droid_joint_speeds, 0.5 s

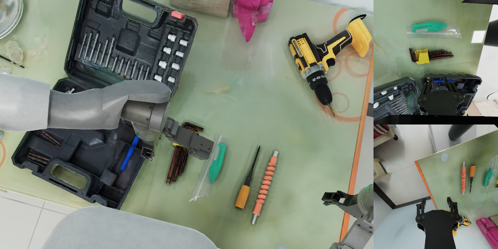R joints 102 81 -126 -120 -25 -31 63, 278 -321 149, 0 0 -100, 27 96 0, 71. L joints -72 36 102 -105 -22 65 -46, 325 109 76, -1 -1 -100, -100 5 1, 37. Camera 112 -27 1075, 27 7 -96, 26 -96 0

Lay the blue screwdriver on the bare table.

[0.00, 0.00, 0.00, 0.00, 0.00, 0.00, 0.00, 0.00, -0.04, 0.21, 0.07, -0.08, -2.49, -0.25, 2.29, 0.64]
